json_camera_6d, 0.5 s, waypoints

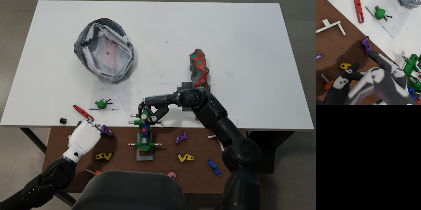R -53 53 1023, -69 72 -11, -71 -63 33, 18, tips -74 92 151, -80 133 160, -83 101 130, -110 121 131, -96 103 84. L -237 91 1027, 15 6 99, 72 -69 -7, 33, tips 65 95 155, 70 149 160, 74 111 130, 101 133 132, 88 112 84. Camera 1102, 1 -49 -87
{"right": {"position": [-0.053, 0.053, 1.023], "rotation": [-0.170, -0.305, -0.937, -0.705, -0.626, 0.332], "gripper": 0.018, "thumb": [-0.074, 0.092, 0.151], "index": [-0.080, 0.133, 0.160], "middle": [-0.083, 0.101, 0.130], "ring": [-0.110, 0.121, 0.131], "little": [-0.096, 0.103, 0.084]}, "left": {"position": [-0.237, 0.091, 1.027], "rotation": [-0.676, -0.722, 0.150, 0.721, -0.689, -0.071], "gripper": 0.033, "thumb": [0.065, 0.095, 0.155], "index": [0.070, 0.149, 0.160], "middle": [0.074, 0.111, 0.130], "ring": [0.101, 0.133, 0.132], "little": [0.088, 0.112, 0.084]}}

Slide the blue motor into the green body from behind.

{"right": {"position": [-0.052, 0.064, 1.008], "rotation": [-0.165, -0.296, -0.941, -0.722, -0.613, 0.320], "gripper": 0.000, "thumb": [-0.074, 0.092, 0.151], "index": [-0.080, 0.133, 0.160], "middle": [-0.083, 0.101, 0.130], "ring": [-0.110, 0.121, 0.131], "little": [-0.096, 0.103, 0.084]}, "left": {"position": [-0.237, 0.091, 1.027], "rotation": [-0.676, -0.722, 0.150, 0.721, -0.689, -0.070], "gripper": 0.040, "thumb": [0.065, 0.095, 0.155], "index": [0.070, 0.149, 0.160], "middle": [0.074, 0.111, 0.130], "ring": [0.101, 0.133, 0.132], "little": [0.088, 0.112, 0.084]}}
